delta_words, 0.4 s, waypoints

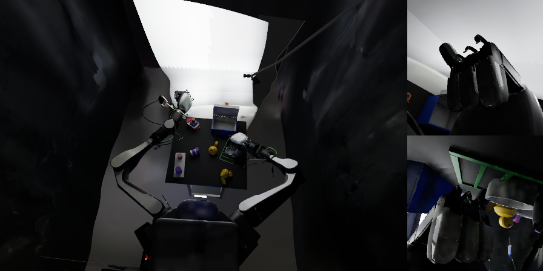R 179 1254 622, -71 64 -28, 36 0 -93, 58, tips 39 113 69, 42 30 76, 23 74 5, 38 72 -10, 49 71 -26. L -161 970 809, -28 76 59, 69 -27 67, 46, tips 33 -108 76, 34 -36 78, 17 -76 7, 31 -76 -4, 42 -80 -24. Camera 1272, 0 86 51, 100 0 0

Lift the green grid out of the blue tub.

R right 0 open 13t500500500i500500500 L right 0 tipaway 0 open 5t500500500i500500500
